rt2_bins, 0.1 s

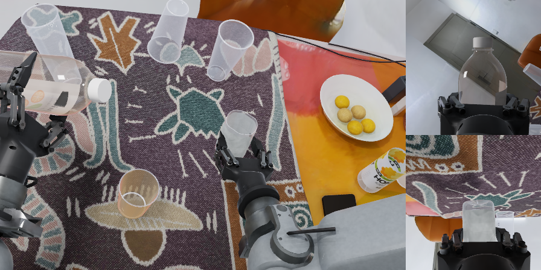R 554 -138 95, 92 -9 -39, 9 100 -2, 62. L 565 208 261, 93 -33 12, -9 -56 -82, 82. Camera 153 202 845, 45 -30 -84, -14 -95 27

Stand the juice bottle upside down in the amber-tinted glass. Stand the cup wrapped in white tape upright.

0 130 129 129 129 118 130 89 128 129 128 133 125 132 30
